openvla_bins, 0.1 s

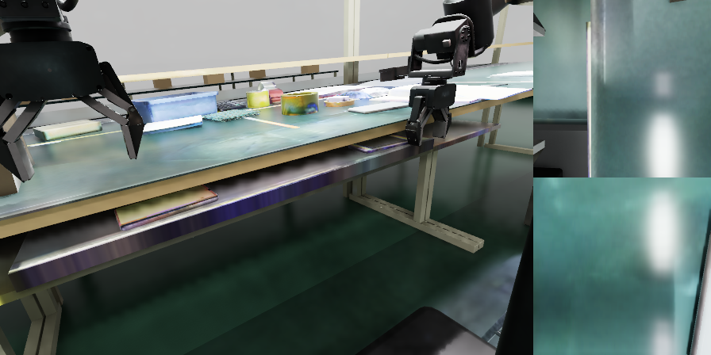R 362 -83 647, 8 93 36, 86 -25 44, 83. L -195 -9 307, 9 93 35, 86 -25 44, 90. Camera 126, -9 -93 -35

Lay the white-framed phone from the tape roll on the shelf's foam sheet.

131 120 117 129 128 128 199 128 128 128 128 128 128 215
